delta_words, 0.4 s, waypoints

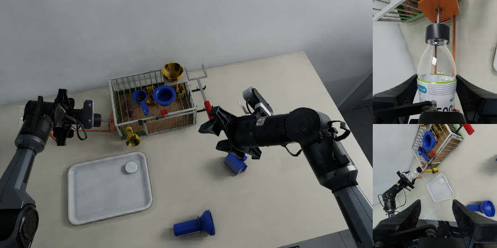R 62 557 264, -65 71 25, 64 70 -32, 62. L -368 732 410, -16 89 43, -1 44 -90, 69. Camera 864, 0 88 47, 100 0 0

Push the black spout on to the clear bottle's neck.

R right 0 close 1 L right 4 down 2 away 1 tipaway 0 close 14
